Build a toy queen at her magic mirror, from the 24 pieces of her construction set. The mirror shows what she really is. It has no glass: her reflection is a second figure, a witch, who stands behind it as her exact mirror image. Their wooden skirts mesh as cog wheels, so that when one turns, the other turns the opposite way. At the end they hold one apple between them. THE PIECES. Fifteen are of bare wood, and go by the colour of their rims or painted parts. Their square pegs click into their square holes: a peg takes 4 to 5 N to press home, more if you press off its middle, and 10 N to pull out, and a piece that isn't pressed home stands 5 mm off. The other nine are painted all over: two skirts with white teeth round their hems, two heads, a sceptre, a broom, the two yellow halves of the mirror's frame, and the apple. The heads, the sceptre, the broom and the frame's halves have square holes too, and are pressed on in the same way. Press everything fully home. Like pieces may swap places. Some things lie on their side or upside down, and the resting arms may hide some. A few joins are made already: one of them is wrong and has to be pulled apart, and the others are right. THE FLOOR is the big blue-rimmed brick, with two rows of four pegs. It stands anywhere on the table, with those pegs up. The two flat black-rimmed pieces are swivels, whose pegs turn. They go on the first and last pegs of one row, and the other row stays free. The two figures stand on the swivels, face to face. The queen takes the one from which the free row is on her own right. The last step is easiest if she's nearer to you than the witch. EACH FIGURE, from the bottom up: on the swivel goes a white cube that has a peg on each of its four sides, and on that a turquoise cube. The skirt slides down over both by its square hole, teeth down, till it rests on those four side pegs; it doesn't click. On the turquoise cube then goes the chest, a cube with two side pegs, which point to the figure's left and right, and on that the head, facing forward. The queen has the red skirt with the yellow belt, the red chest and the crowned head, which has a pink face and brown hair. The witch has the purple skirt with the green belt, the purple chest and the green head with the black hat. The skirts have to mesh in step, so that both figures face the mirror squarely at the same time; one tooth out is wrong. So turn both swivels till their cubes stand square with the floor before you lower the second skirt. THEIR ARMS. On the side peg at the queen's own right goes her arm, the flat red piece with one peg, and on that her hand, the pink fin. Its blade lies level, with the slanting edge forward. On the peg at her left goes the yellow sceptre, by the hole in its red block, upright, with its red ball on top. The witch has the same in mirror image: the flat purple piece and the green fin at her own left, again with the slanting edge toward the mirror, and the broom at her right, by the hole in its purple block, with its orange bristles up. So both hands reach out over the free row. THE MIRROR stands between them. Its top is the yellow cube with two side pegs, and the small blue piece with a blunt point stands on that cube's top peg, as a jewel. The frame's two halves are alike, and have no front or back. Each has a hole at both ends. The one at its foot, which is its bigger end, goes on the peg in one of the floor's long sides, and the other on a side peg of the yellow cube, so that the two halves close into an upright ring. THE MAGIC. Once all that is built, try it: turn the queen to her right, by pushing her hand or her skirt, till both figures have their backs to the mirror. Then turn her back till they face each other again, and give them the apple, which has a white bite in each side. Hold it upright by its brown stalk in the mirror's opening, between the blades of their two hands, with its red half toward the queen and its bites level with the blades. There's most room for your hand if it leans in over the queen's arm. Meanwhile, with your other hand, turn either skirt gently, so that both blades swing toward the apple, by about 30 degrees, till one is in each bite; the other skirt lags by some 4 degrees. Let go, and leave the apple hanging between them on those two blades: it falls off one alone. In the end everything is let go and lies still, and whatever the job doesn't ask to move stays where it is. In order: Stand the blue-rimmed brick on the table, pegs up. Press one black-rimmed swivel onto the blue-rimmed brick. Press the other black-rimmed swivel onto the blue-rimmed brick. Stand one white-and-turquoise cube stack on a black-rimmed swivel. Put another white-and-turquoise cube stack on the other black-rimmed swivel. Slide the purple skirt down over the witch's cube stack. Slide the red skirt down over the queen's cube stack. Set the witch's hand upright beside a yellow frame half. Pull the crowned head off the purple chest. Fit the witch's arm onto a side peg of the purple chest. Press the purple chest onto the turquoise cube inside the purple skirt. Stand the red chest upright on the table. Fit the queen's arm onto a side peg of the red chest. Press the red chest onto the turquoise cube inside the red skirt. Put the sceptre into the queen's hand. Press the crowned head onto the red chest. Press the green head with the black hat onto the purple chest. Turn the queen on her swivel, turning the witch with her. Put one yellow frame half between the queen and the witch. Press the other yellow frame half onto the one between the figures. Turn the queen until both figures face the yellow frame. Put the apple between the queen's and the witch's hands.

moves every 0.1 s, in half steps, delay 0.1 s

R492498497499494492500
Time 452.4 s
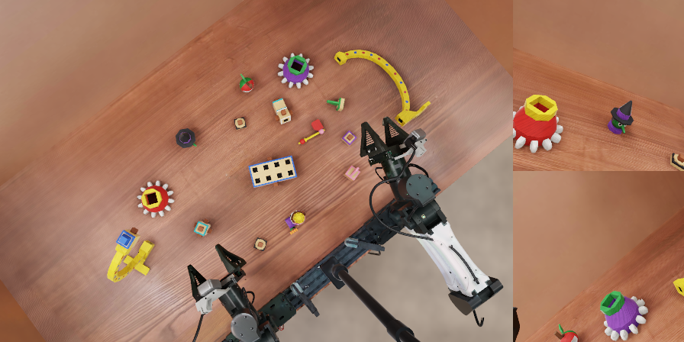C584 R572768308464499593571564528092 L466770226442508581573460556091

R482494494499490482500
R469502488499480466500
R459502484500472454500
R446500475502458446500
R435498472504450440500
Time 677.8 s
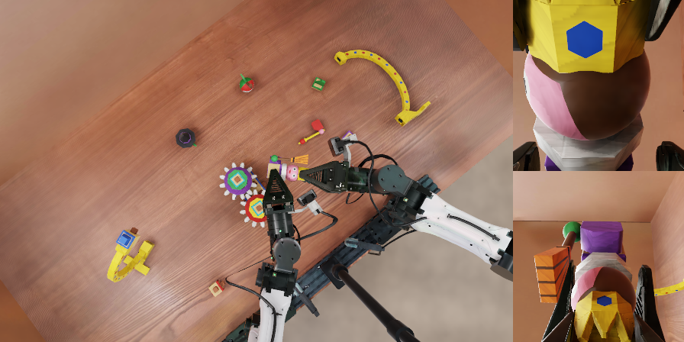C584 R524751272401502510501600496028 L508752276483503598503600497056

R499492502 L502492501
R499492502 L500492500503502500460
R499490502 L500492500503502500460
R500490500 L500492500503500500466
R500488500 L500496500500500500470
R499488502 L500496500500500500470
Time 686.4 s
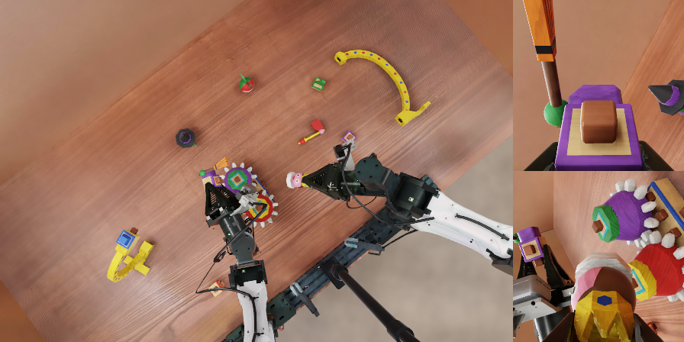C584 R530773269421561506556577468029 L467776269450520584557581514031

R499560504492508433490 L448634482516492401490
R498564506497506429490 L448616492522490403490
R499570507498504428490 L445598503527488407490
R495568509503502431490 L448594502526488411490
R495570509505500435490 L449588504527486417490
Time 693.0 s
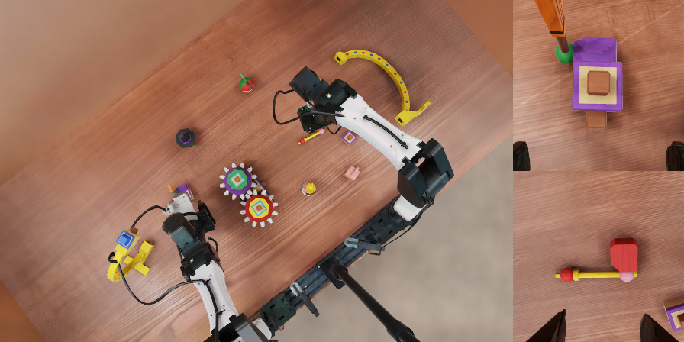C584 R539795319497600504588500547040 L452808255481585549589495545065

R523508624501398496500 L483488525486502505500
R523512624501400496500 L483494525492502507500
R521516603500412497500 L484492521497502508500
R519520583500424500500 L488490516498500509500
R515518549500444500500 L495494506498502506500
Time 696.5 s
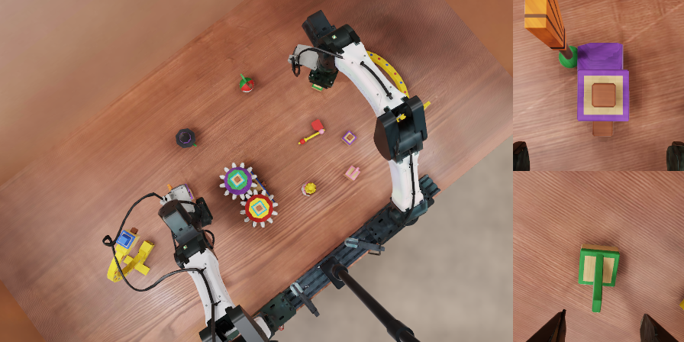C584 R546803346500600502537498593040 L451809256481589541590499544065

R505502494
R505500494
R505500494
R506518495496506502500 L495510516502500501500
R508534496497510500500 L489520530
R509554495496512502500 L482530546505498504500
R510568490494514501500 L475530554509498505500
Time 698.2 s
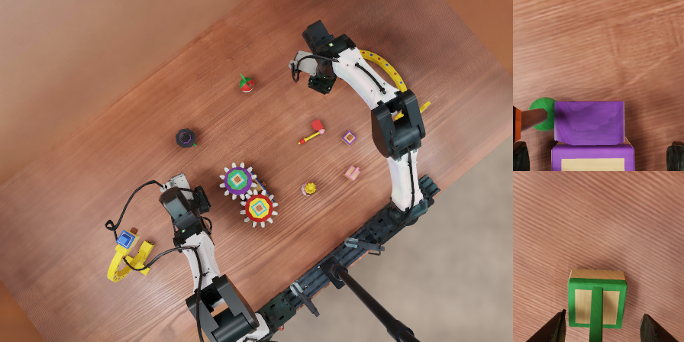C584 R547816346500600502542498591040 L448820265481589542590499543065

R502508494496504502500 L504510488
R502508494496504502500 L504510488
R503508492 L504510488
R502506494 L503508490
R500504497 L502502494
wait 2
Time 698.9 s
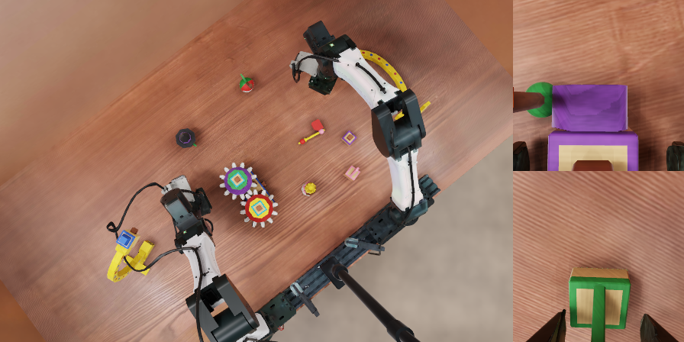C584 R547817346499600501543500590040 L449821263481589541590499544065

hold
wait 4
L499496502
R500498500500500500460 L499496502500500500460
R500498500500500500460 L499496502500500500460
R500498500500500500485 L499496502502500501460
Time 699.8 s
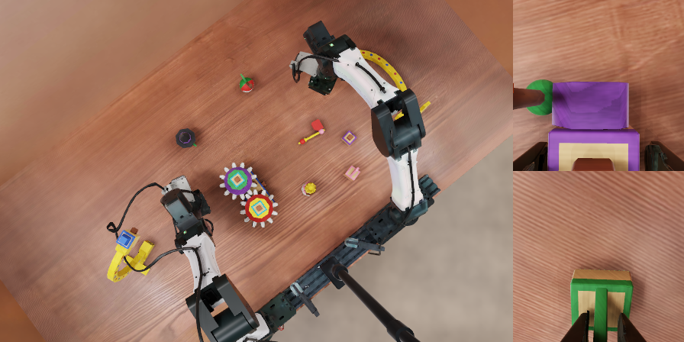C584 R547817345499600500543500590005 L449821263480589541590499545031

L499496502500502500470
L500498503500502500470
L500496503500502500470
L500496503
L500496503
L500496503
L500496503
L500496503
L500496503
L500496503
L499496502
L499496502
L498496503
L498496503
L498496503
L498496503
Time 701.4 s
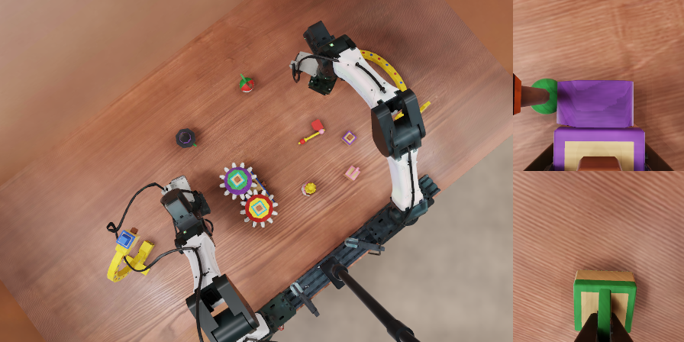C584 R547817345499600500543500590005 L449821263481589540590499545031

L498496503
L498496503
L498496503
L498496503
L498498503
L498498503
L498496503
L498498503
L498498503
L498496503
L498496503
L498498503
R492460514509500505496 L498498503
R484422528515500509496 L498498503
R498422503512502507496 L498498503
R515432471506504502496 L498498503
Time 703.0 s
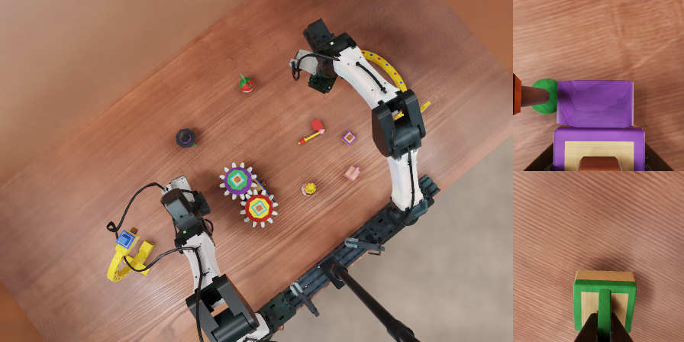C584 R546813347497600503543499590005 L449821263481590540590500544031

R533438435503506500496 L498496503
R547446410500508497496 L498498503
R560454390502510497496 L498498503
R571460380505512496496 L498498503
R576466377506514495496
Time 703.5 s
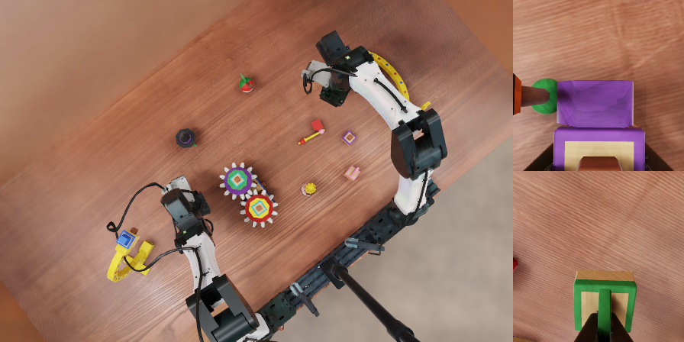C584 R556803329498600502548499588005 L449821263481590540590500544031

R575472378506516495496
R564490395504516495496
R553504409502514497496
R534522433501512498496 L499498502
R522530449498510499496
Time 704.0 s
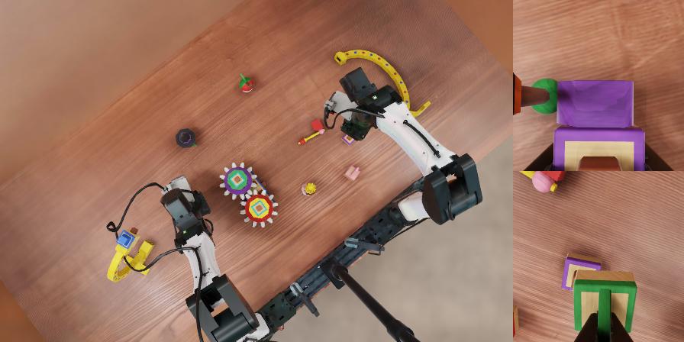C584 R568801309499600502557499582005 L449821263481590540590500544031

R511536466497506498496
R506540472492504497496
R503530480
R505522481
R504516482
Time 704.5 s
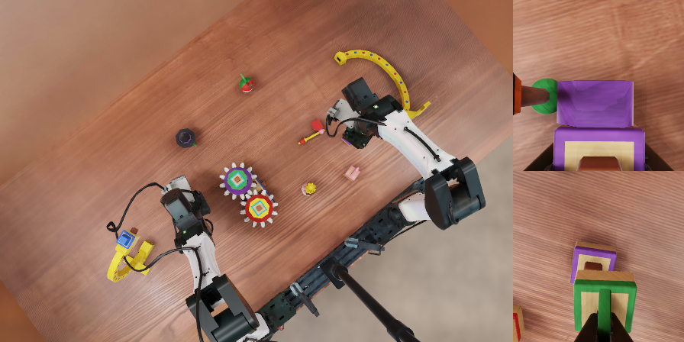C584 R569806306500600501560499580005 L449821263481590540590500544031

R502512484498498499496
R502512484
R504512482
R502510484
R502510484
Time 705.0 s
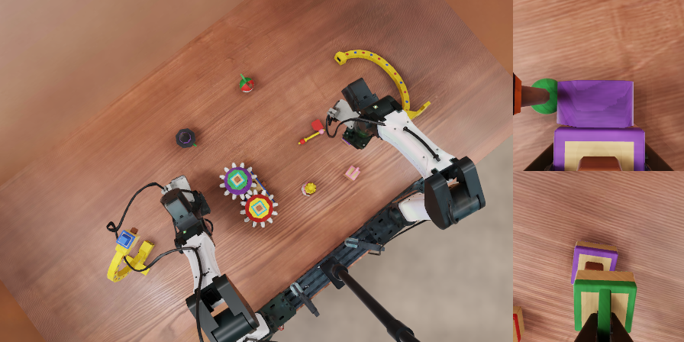C584 R569806306500600501560499580005 L449821263481589540590500544031

R502510484
R502510484
R502510484
R501508486
R501506488
R499500494
R501500496
hold
R501500496
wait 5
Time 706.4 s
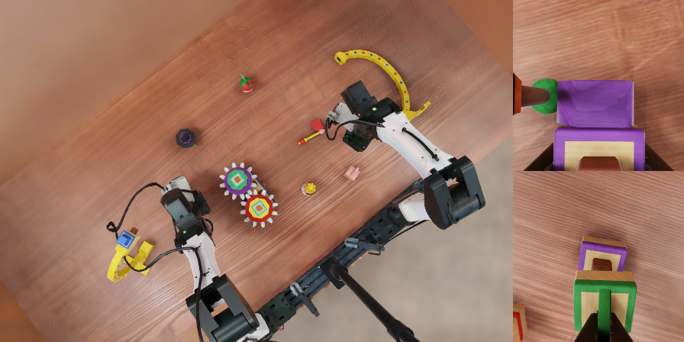C584 R570807304501600499559500581005 L449821263481589540590500544031

hold
R499496502
hold
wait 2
R495498506502510501496
R493498509505518504496
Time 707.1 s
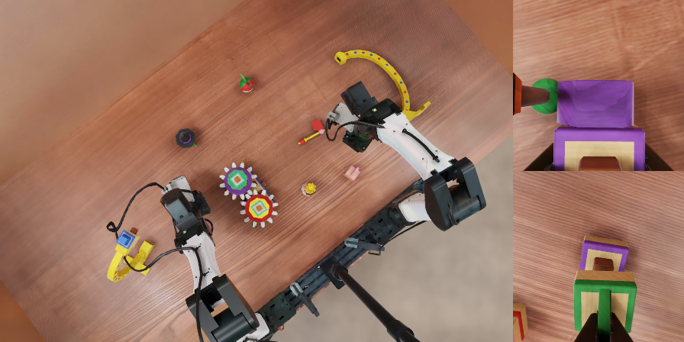C584 R569807304500600500560500580005 L449821263481589540590500544031

R489496514505524506496
R491496511504520505496
R496500505500514503496
R498502503499508502496
R499506502497504500496
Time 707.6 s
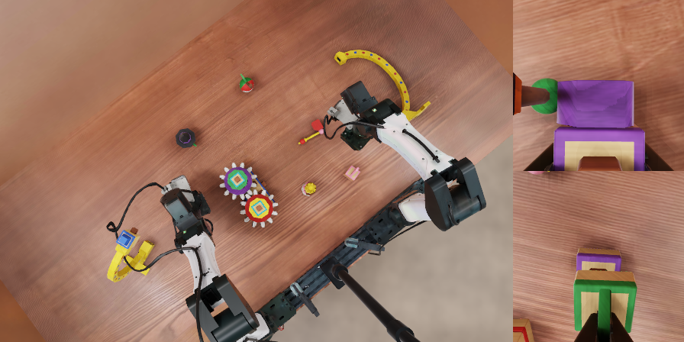C584 R568807305499600503568499574005 L449821263481589540590500544031

R500510500496502499496
R500514497494502498496
R501518496492500497496
R501522496491500495496
R502524494489500494496
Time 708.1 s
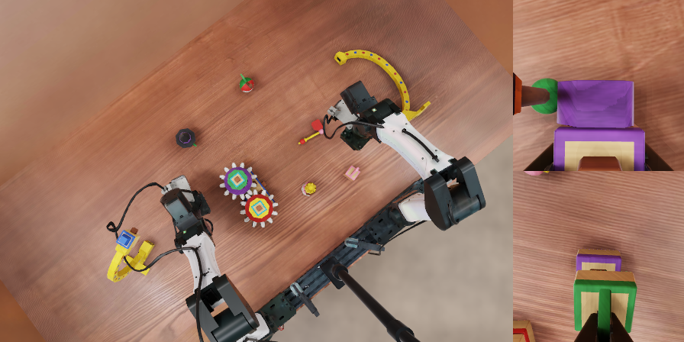C584 R568808305499600501568499573005 L449821263481589540590500544031

R502522494491500495496
R504520495491500495496
R504522495491500495496
R502524494489500494496
R503522492489500494496
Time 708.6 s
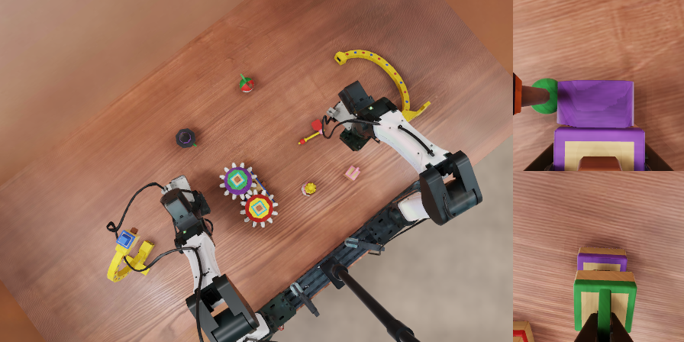C584 R569810304502600498568501573005 L449821263481589540590500544031

R502522494491500495496
R500500500500500500496
hold
R500498500
hold
R501502498
R502504497
R498504496497500500496
R492504497498500503496
R491504495
R489504494496498505496
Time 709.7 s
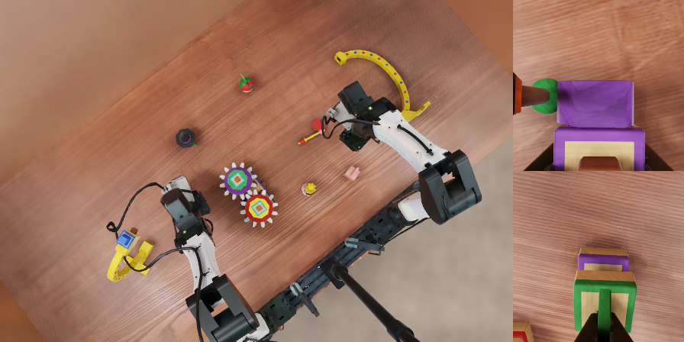C584 R568810304501600498568501573005 L449821263481589540590500544031

R494504498
R496506502499500502496
R495506504
R493506502499500504496
R492506497498498503496
R491506493495498504496
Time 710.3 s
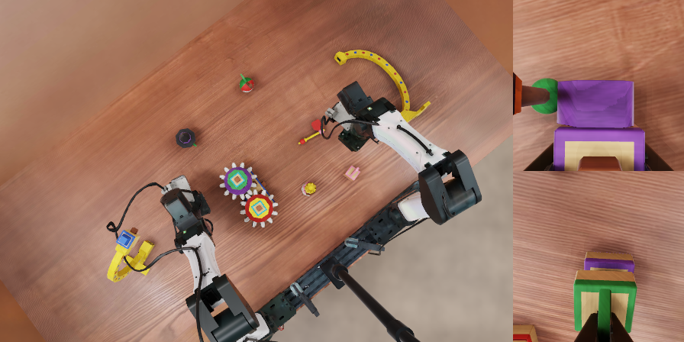C584 R567811304499600499568502573005 L449821263481589540590500544031

R502506491496498499496
R509508495496500495496
R512508494496500495496
R516508492496500492496
R519508492495500491496
R517508491495500491496
R516508492496500492496
R516508492496500492496
R516508492495500494496
R516508492495500494496
R516508492496500492496
R516508492496500492496
R516508492495500494496
R516508492495500494496
R516508492496500492496
R516508492496500492496
R516508492495500494496
R516508492496500492496
R516508492496500492496
R516508492495500494496
R516508492496500492496
R516508492496500492496
R516508492495500494496
R516508492495500494496
R516508492496500492496
R516508492496500492496
R516508492495500494496
R516508492495500494496
R516508492495500494496
R516508492496500492496
R511506496496500495496
R506502499498500496496
R506502499
R511504499498500493496
R518504496496500492496
R517504501499502492496
R518504504502502491496
R518504496497500490496
R520504490495500491496
R519504489495500491496
R518504494496500492496
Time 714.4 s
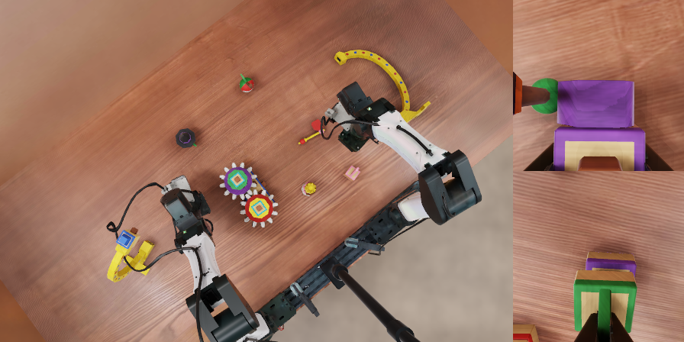C584 R568810304500600497568502574005 L449821263481589540590500544031

R519504495497500490496
R519506502500502490496
R518506509502502491496
R517506511503502492496
R519506508502502491496
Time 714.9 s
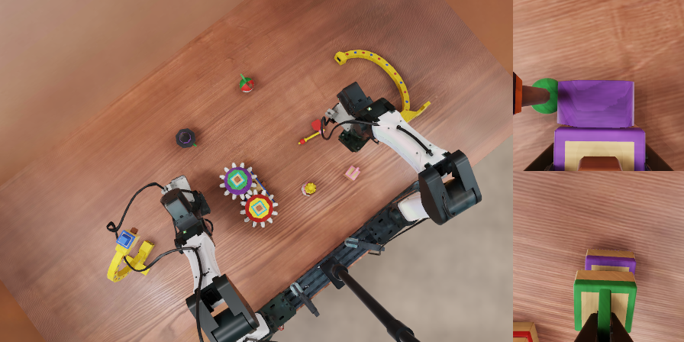C584 R568810304501600498568501574005 L449821263481589540590500544031

R525506504501502488496
R525506497497502488496
R525506491494502488496
R525506491496502489496
R515506497496502495496
R507508501497502498496
R502508501497502500496
R500508500
R498510499496500502496
R501510498
R501510498
R501510498
R501510498
R501510498
R501510498
R501508498
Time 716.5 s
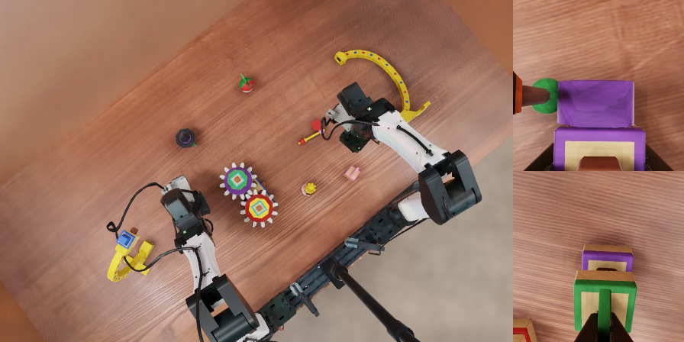C584 R569810303502600497568500573005 L449821263481589540590500544031

R502508497
R502508497
R502508497
R493478515506500502496
R486446535515498507496
R489436537519496505496
R492428539522494504496
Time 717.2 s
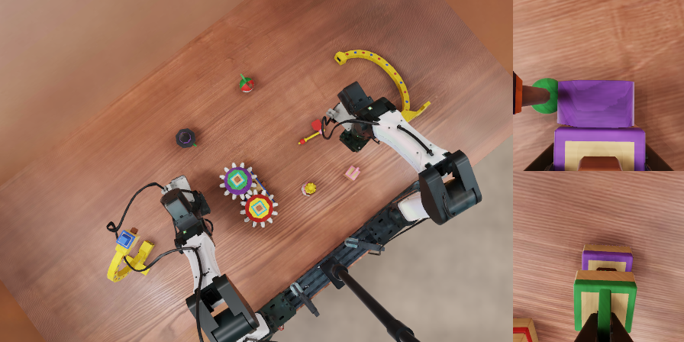C584 R568808304501600498568501573005 L449821263481589540590500544031

R500450526517496501496
R507472513512496497496
R509492505505500496496
R512506494498504496496
R512506491
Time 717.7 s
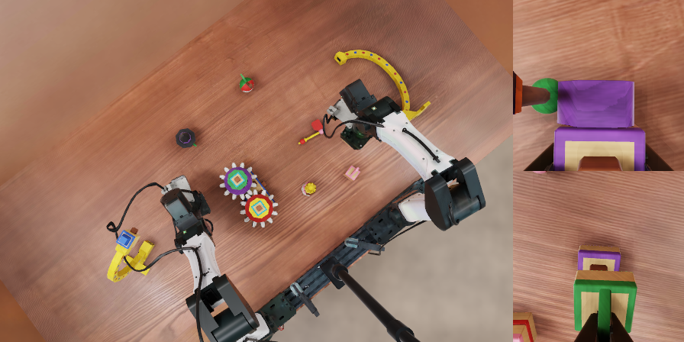C584 R569806305501600501567499574005 L449821263481589540590500544031

R508502496
R504502501
R504504501498502496496
R504502501
R505500504
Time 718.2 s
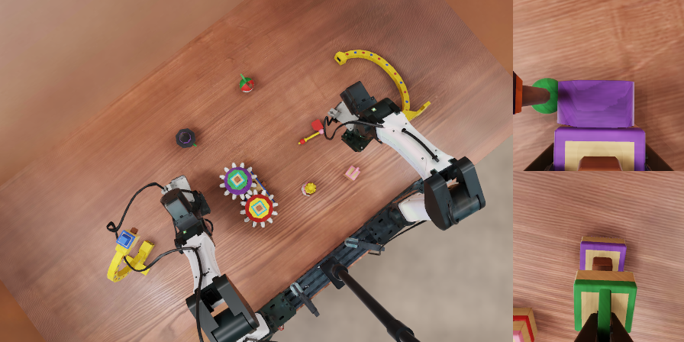C584 R570807304502600499567500574005 L449821263481589540590500544031

R504496505
R504496505
R504496505
R504496505
R504496505
R502496504
R501496506
R499496507
R501496506
R499496507
R499494507
R499494507
R499494507
R499494507
R499494507
R499494507
R498494506
R498496506
R496496505
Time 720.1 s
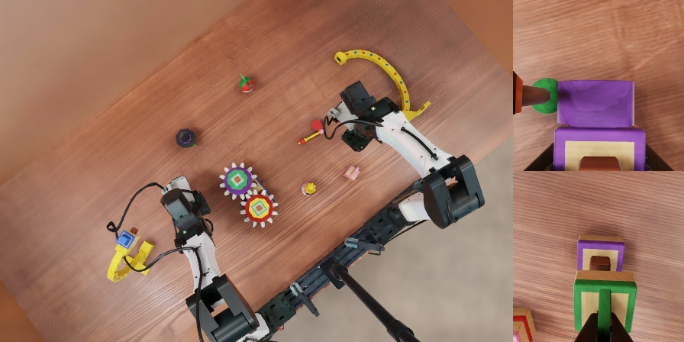C584 R570807304503600499568499574005 L449821263481589540590500544031

R496496505
R496496505
R496496505
R498496503
R498498503
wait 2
R494498505503500502496
R488498509504502505496
R484500511505502506496
R483500509504502508496
R486502505
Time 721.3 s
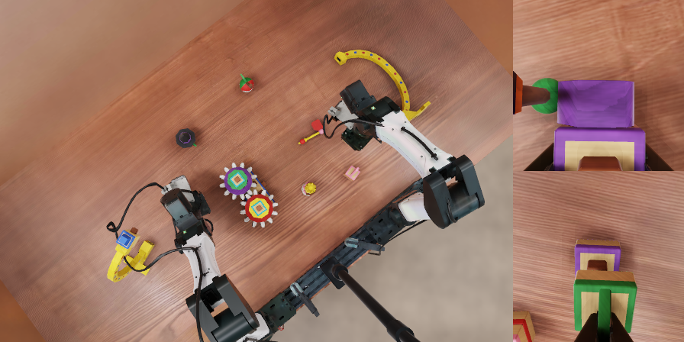C584 R569807305502600501569498573005 L449821263481589540590500544031

R489504501499500504496
R493508499499500502496
R494512498496500502496
R494512498494500501496
R492512497
